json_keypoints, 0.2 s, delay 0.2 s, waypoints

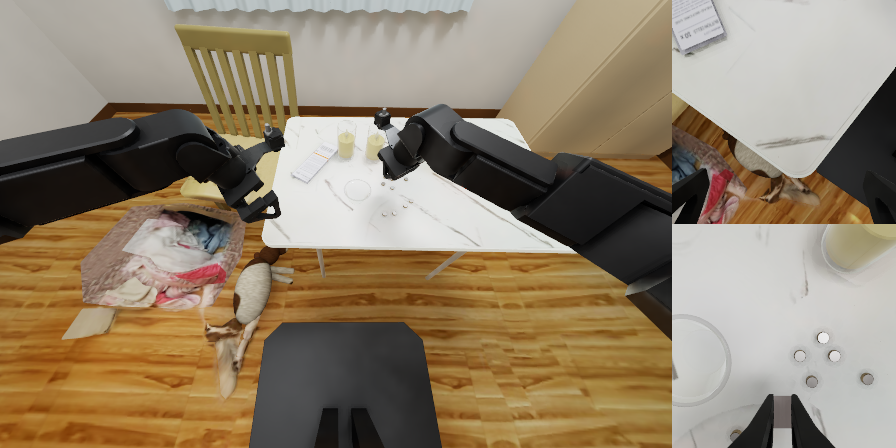R 590 -105 74, 28 17 -94, 55 -84 1, 10. L 484 171 121, 19 -28 -94, -82 -57 0, 99. Base. Camera 218 24 468, 50 0 -87, 0 -100 0
{"right": {"points": [555.6, -125.4, 186.9, 581.2, -91.8, 73.6, 597.8, -117.3, 73.9]}, "left": {"points": [460.4, 204.4, 233.9, 434.6, 137.4, 120.8, 532.5, 204.9, 121.0]}, "base": [0.0, 0.0, 0.000]}

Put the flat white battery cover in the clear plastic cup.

{"right": {"points": [542.5, -76.9, 189.6, 568.8, -44.4, 76.2, 584.1, -67.8, 76.5]}, "left": {"points": [460.0, 204.2, 234.8, 435.4, 137.3, 121.2, 533.4, 205.5, 122.6]}}
